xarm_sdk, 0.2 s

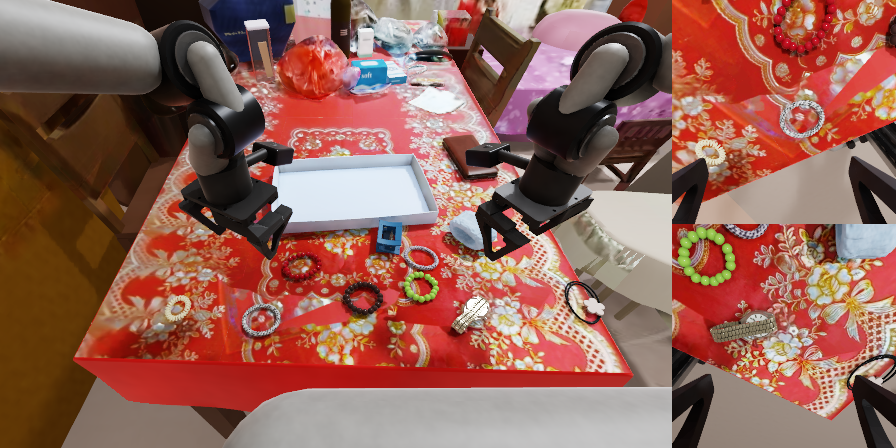R 371 -190 142, 0 0 -100, 50 -87 0, 90. L 373 189 145, 0 -1 -100, -50 -87 1, 89. Base. Camera 64 60 493, 70 0 -72, 0 -100 -1
right.set_servo_cartesian([371.3, -190.0, 141.5, -180.0, -0.1, 30.0])
right.set_gripper_position(846)
left.set_servo_cartesian([373.2, 188.9, 144.8, 179.7, -0.3, -30.0])
left.set_gripper_position(843)
base.move(0.0, 0.0, 0.0)

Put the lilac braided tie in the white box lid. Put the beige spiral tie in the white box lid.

right.set_servo_cartesian([371.3, -190.0, 141.4, -179.9, -0.1, 30.0])
right.set_gripper_position(844)
left.set_servo_cartesian([373.2, 188.8, 144.8, 179.6, -0.4, -30.0])
left.set_gripper_position(841)
base.move(9.8, -1.1, 0.0)
